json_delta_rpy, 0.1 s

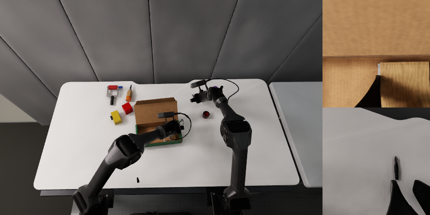R 565 -220 55, 47 18 -87, 36 -93 0, 28. L 374 -45 23, 37 5 -93, 13 -99 0, 63. Camera -46 5 1025, 49 -1 -87, 0 -100 1

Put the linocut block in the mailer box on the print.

{"left": {"grip": 0.52}}
